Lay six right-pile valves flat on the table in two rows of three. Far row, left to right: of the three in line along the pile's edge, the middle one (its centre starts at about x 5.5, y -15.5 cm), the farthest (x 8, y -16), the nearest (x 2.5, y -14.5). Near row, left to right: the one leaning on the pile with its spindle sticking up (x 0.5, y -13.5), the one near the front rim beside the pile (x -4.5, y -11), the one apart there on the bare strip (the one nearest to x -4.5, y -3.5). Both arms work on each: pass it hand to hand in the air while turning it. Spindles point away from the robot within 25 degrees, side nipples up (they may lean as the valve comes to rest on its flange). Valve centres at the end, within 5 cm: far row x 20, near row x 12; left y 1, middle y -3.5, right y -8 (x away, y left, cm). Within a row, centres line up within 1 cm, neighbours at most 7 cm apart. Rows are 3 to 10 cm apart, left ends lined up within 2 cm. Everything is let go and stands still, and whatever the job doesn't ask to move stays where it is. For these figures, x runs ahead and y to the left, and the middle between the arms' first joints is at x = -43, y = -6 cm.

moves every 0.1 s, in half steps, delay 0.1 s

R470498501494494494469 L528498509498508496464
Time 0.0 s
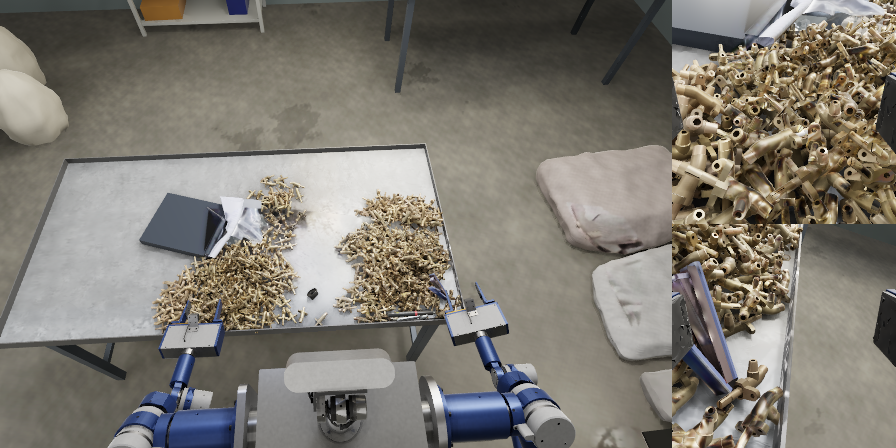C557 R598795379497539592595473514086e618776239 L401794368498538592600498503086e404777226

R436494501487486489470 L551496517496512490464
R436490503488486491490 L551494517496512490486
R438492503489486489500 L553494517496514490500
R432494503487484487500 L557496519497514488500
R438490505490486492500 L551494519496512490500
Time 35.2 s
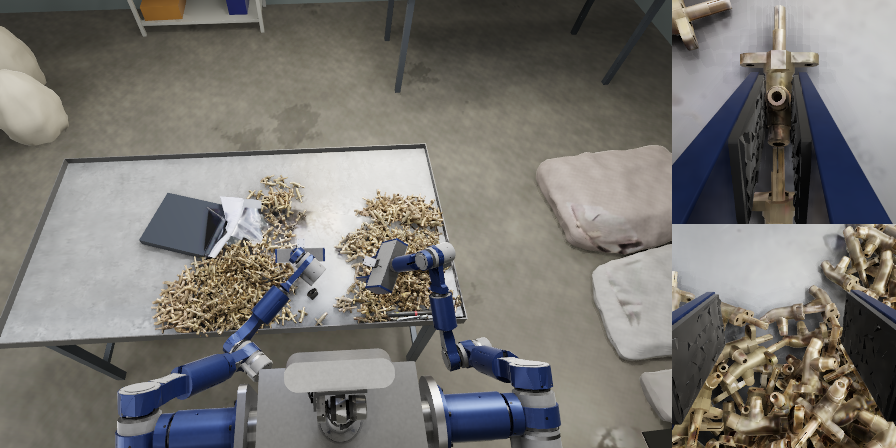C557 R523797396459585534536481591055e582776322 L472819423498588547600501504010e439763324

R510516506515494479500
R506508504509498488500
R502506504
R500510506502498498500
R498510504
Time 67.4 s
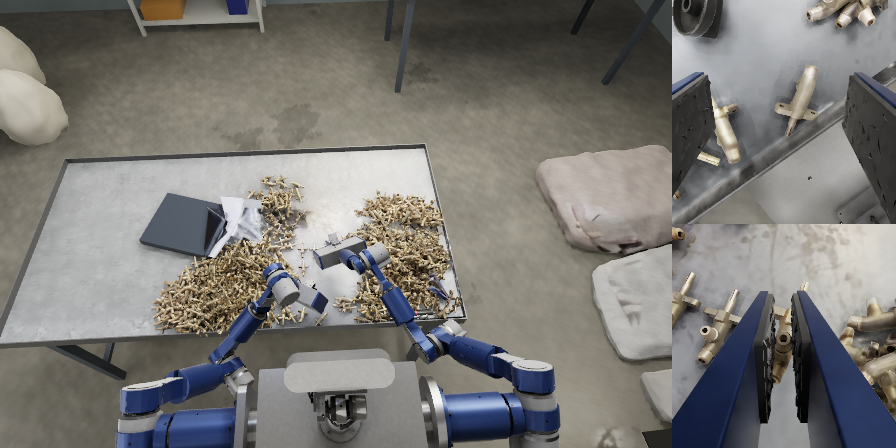C557 R495806427474572564593500537007e563766326 L484801368526596510584482449056e428772319

R498526502500500496494 L497504482503514512500
R498526502 L497502484503512512500
R498522502 L497502486502510510500
R498512500 L498500494502506504500
L500500492502506506500
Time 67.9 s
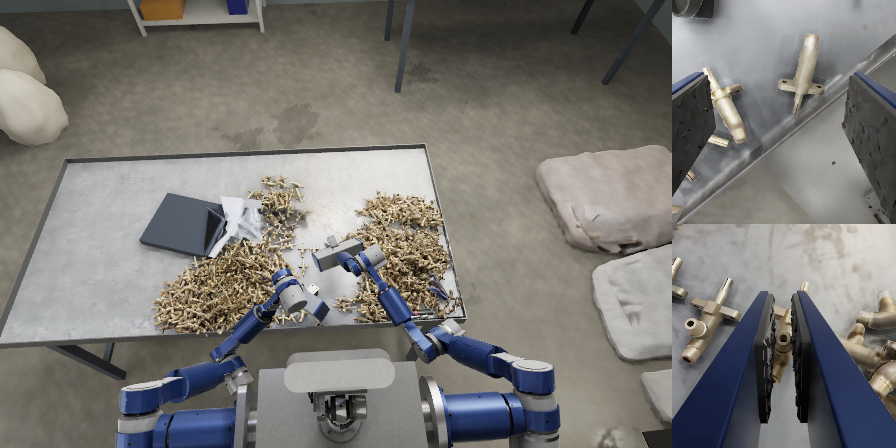C557 R494811428475572565592497538007e562766326 L483802365518598510580491441056e429771320

L499502488500508508500
L496502490500508508500
L498502490502508506500
L498502490502508506500e516502491
L498502490500506508500e521502489
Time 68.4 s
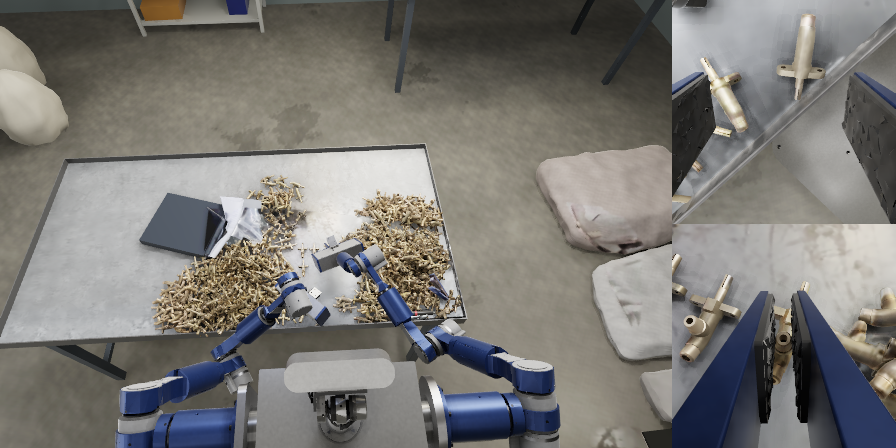C557 R494811428475572564592498538007e562766326 L482802363512599510576497435056e430771321

L502500492500504506500
hold
hold
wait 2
R496506500
R492512500
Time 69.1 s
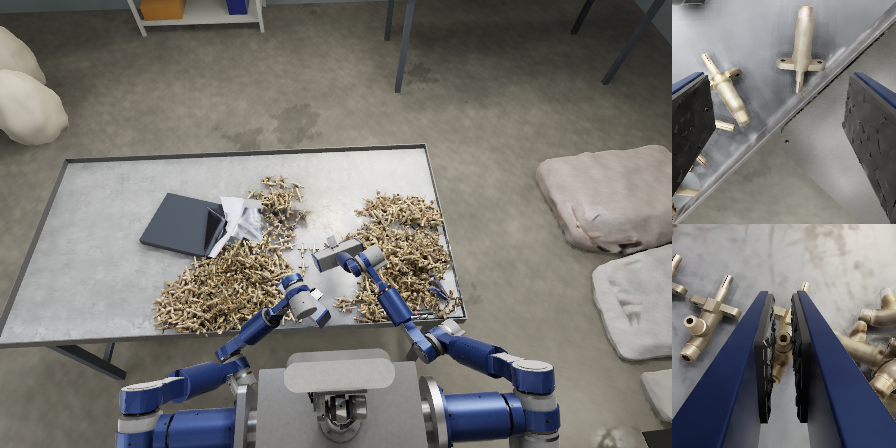C557 R494811428475572565592498538007e562766326 L482802362509599510574500433056e432770320

R490516498
R490516498
R494508498 Le508504490
Le508504490
R500500500500498498516
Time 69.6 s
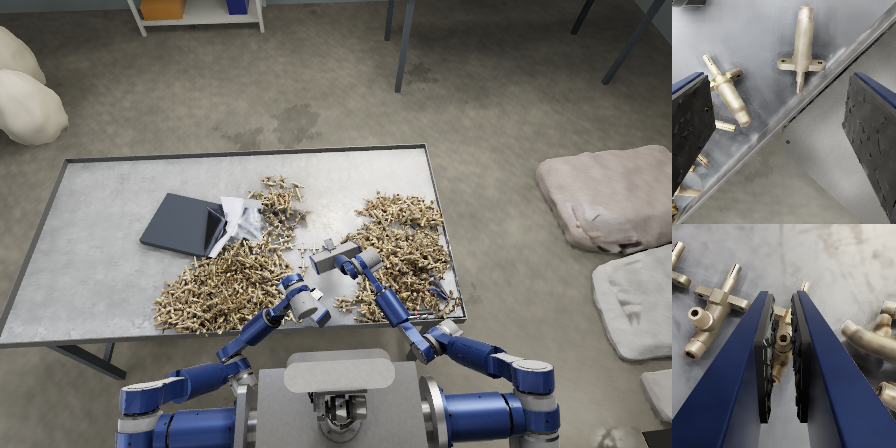C557 R492814428475572564593498538007e561765326 L482801362509599511574500433056e433771320

R500502500500498498516
R500500500500500500506
hold
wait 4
R506472498
R512446497
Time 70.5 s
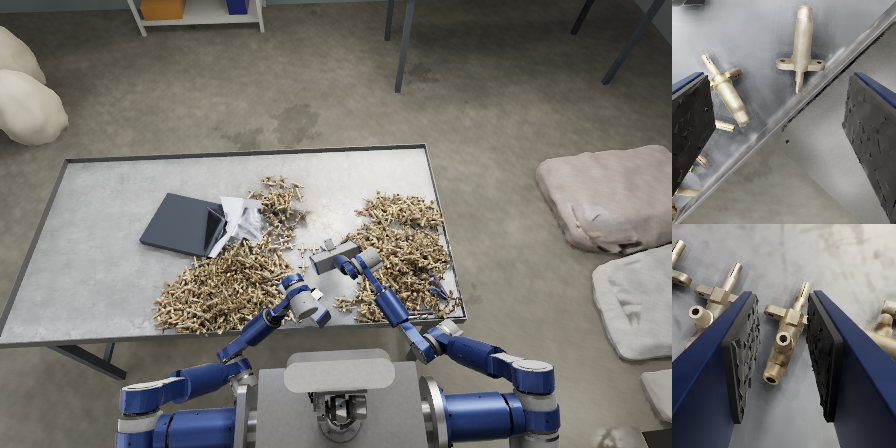C557 R492814427476573564592497538021e561766326 L482802362509599511574500433056e434771319

R525442487498504508500 L518498503
R531448474495506514500 L536496506
R525466479496504510500 L530496503e530492491
R527478471493508512500 L516506503e521502485
R536472458491510518500 L512514505
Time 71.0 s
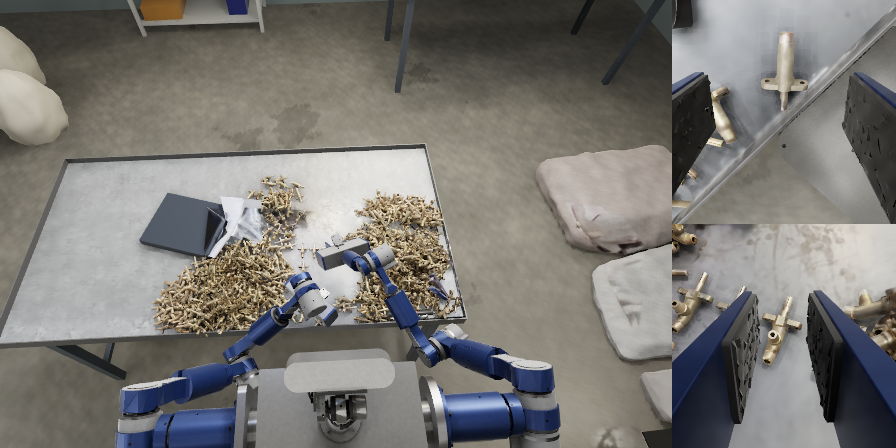C557 R497800422472572563593506535021e565769323 L487801362509599511574500433056e438769319

R536476458491510518500 L510518502
R536476458491510518528 L506510500
R538476454489510519528
R534480458489510517508e504522466
R519486475494506510500e495512476 Le513504489
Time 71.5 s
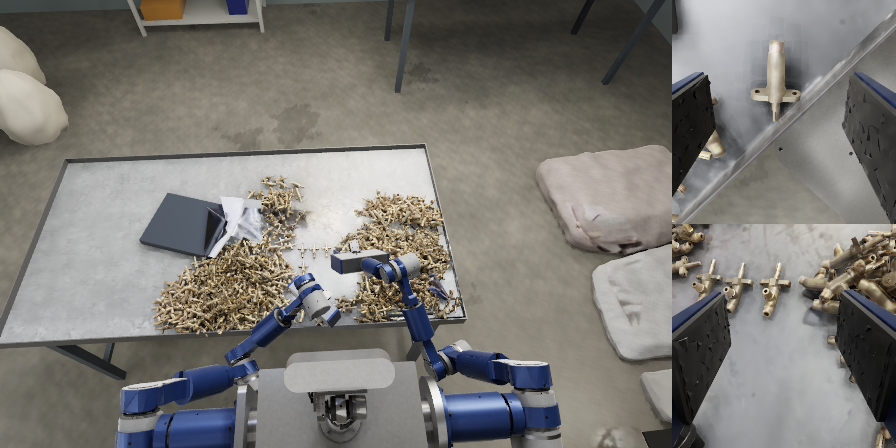C557 R507794411466573560594525524049e570776316 L489804362509599510574500433056e439770318

R519492479494506508500 Le515504487
R519488475496506510500
R517488479496504510500
R513490483496504508500
R511494487496504506500
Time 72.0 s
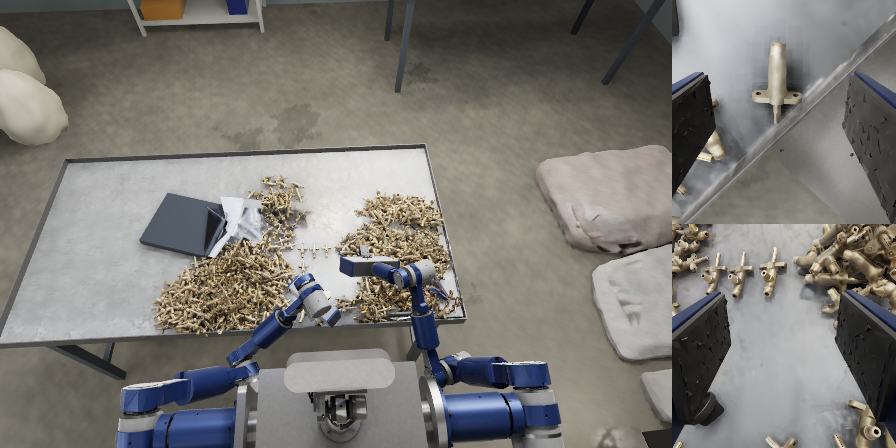C557 R512790404462572558592534518049e570779312 L489804363509599511574500433056e441770316

R509496488
R506496492498502502500 Le513502489
R506496492498502504500 Le513502487
R506496492
R504496492498502504500
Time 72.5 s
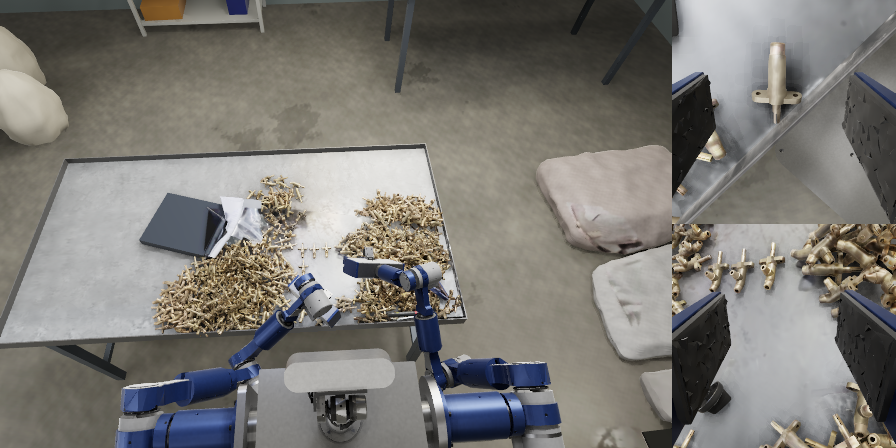C557 R514789402460572557591538516049e570779310 L489804363509599511574500433056e442770315

R506496492
R504498496
hold
hold
hold
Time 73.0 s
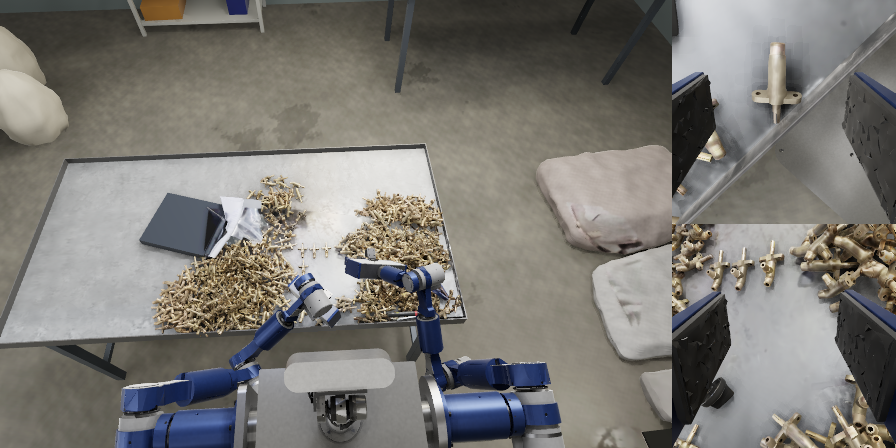C557 R515788401460572556591539515049e570780310 L489804363509599511574500433056e442770315

hold
L506518508500504498465
L509534514498506498465
L507528512498504500486
L506522508
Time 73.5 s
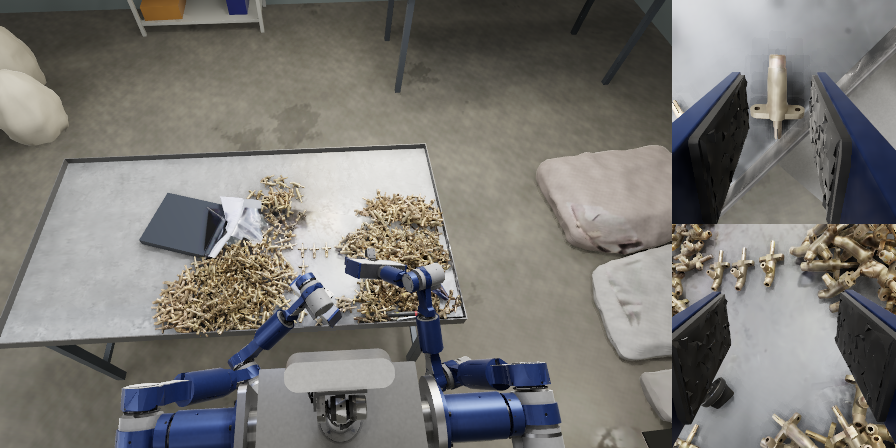C557 R515788401460572556591539515049e570780310 L490808364510599510572499431025e441771315

L504522506
L502518504
L502516502500502500500
L502508502e508502490
L502506500e510502491
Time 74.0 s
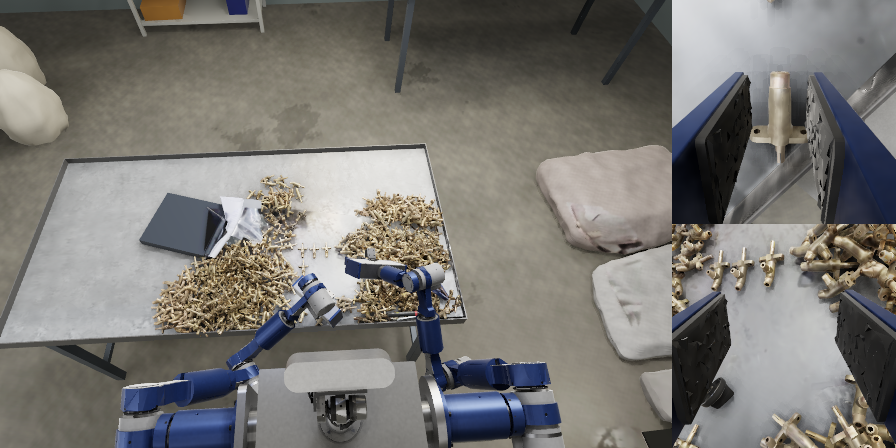C557 R515788401460572556591539515049e570780310 L491813366510599509571499430023e440772314

L502510500
L500510500
L502510500
L502510502
L500506502
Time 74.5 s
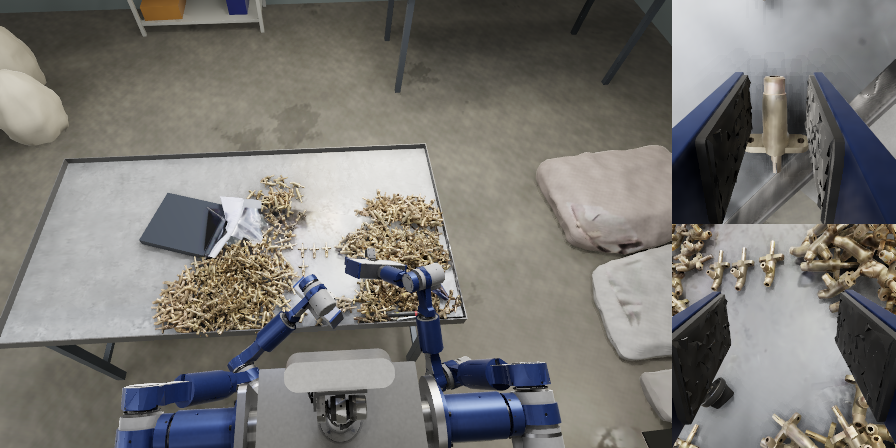C557 R515788401460572556591539515049e570780310 L492815366510599509571499430023e441772313

L500504500500500500478
L500502500500500500478
L500500500500500500491
L500500500500500500491
L500500500500500500492
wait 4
R494500500489496511500 L496474506502502494492
R490498500481490523500 L489448511506506490492
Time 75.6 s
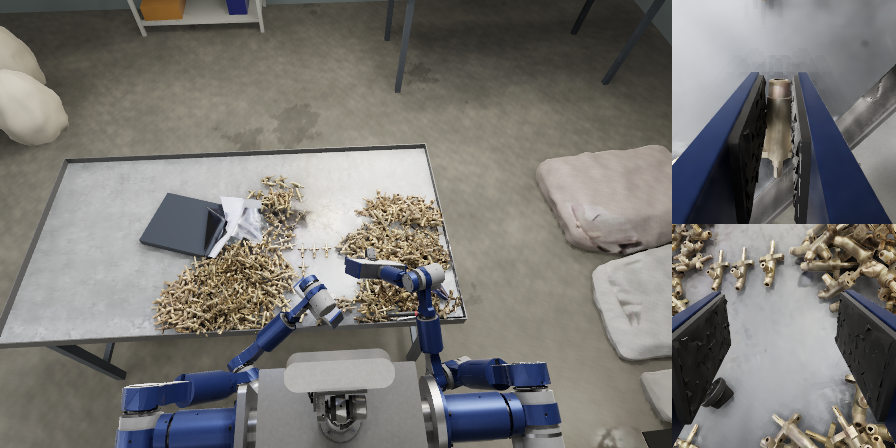C557 R515788401458572555590541514049e570780310 L492815366511599509571498430010e441772313

R490496504479488525500 L489448517511508487492
R486496501479488525500 L495454522513510485492
R488498501479488523500 L499466526515512481492
R488498501477488523500 L503474530519514477492
R488496501477488523500 L504480532521514475492
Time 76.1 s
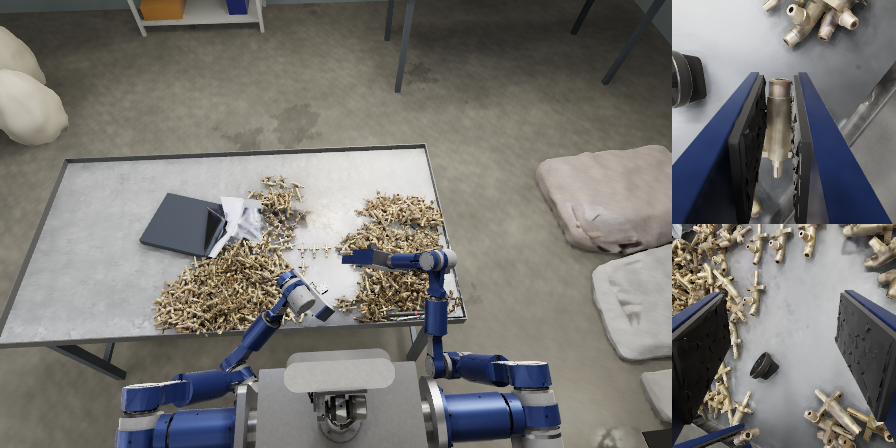C557 R511788401437569534576563513049e570776318 L490803372527594519564497423010e435775313

R490496502477488521500 L506482532521514475492
R488496503475488521500 L506482532523514475492
R488498501475486521500 L506484532523514475492
R488496501475486519500 L506484532523514477492
R490494502475486519500 L506482532525512477492
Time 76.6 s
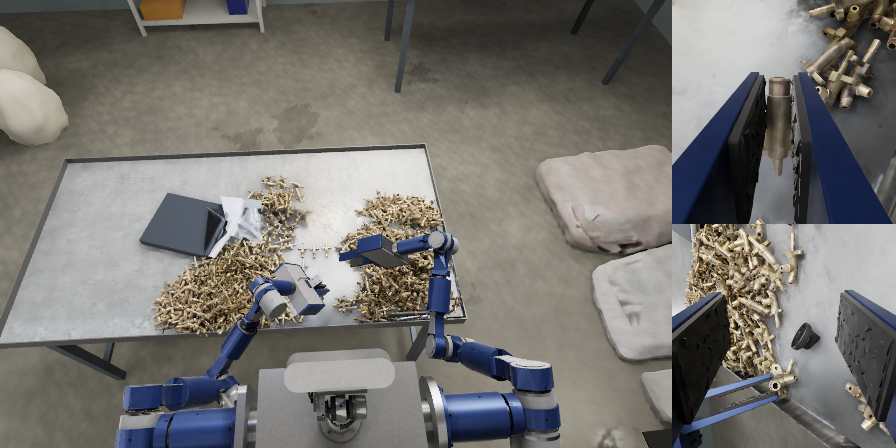C557 R508787401421560510561579504049e570770327 L492798381552579533551502414010e423781308

R494496502447520513500 L506482532527512475492
R500498502420552504500 L506484532527512477492
R500498500414556502500 L506482532527510477492
R496498498414556502500 L506482532527508477492
R498500500418554500500 L505484530525508479492
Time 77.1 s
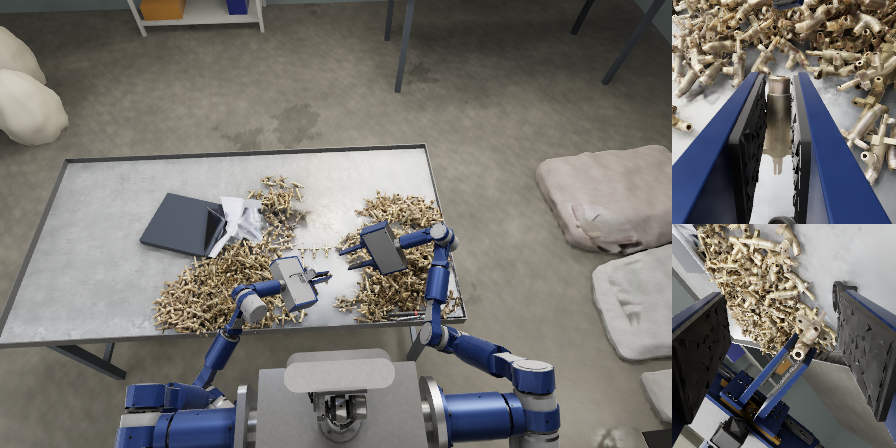C557 R508788401417556501543565437049e566764332 L495792391572554544543515411010e413785300

R496500498430546501500 L505484526523506481492
R498500498450532502500 L503488520517504487492
R492502500478514501500 L501492514510504491492
R486506501 L501492512510502493492
R488508501 L502494510508500492492
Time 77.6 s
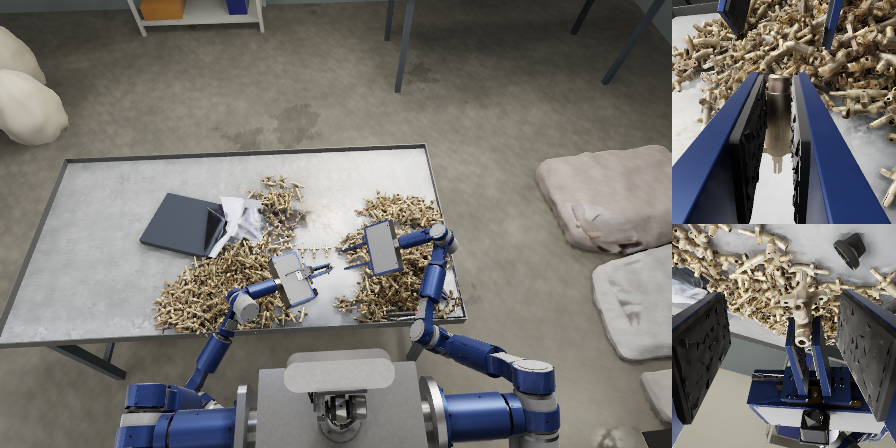C557 R507788401417555501517528405049e559760332 L496789396580536547541524412010e407786297

R490506500 L502496508506502494492
R490506500 L502496506506502496492
R490506500 L502494508506502494492
R492506500 L502494508506502494492
R494504500 L502496506506500496492
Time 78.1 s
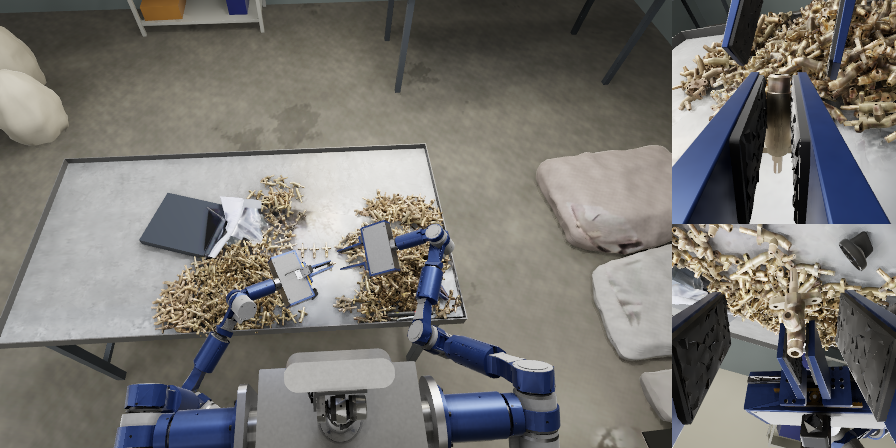C557 R504789401417555502517528405049e558760332 L496789398583528548541527413010e405786297

R496502500
hold
hold
hold
R492522504504498500468
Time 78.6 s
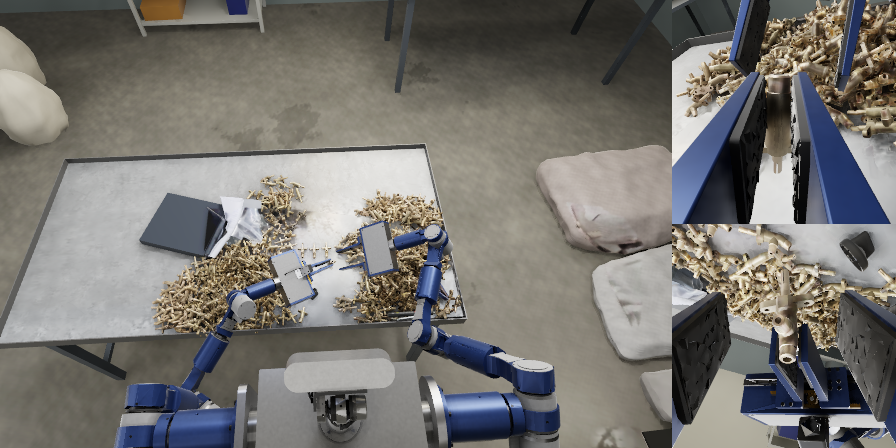C557 R504789401417555502517528405049e558760331 L496788399583526549542529414010e405786297

R488540507506496500468
R492532506504496500489
R490522505
R486520503
R486518501
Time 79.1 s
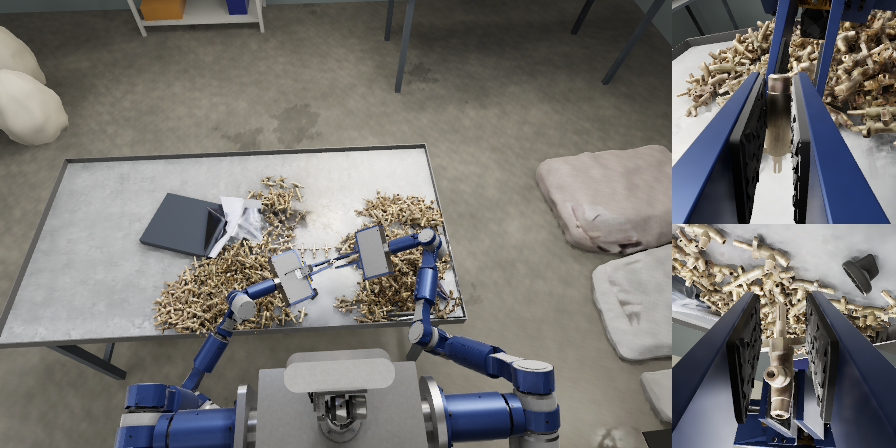C557 R500797403417555501519531407019e558761331 L496788399583526549542529414010e405786297

R488514501502500500500
R490510500
R492506500
R490506500
R490506500
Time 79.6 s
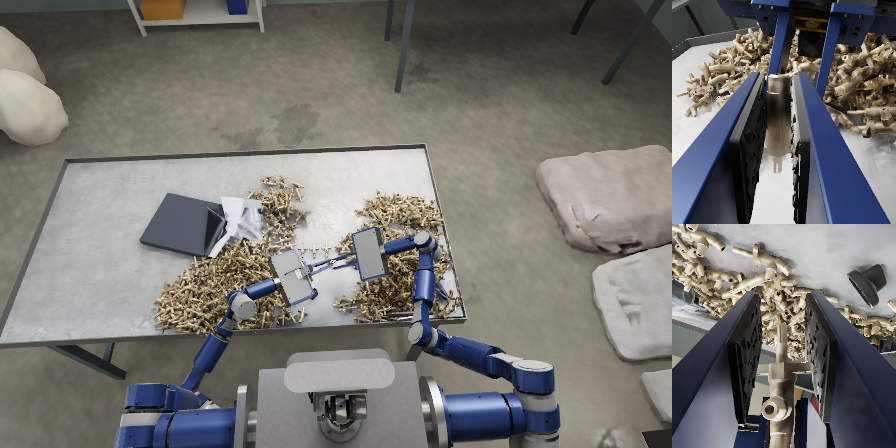C557 R498800403417555502519532407019e558761331 L496788399583526549542529414010e405786297

R490504500
R492506500
R496502500500498500481
R498500500500500500481
hold
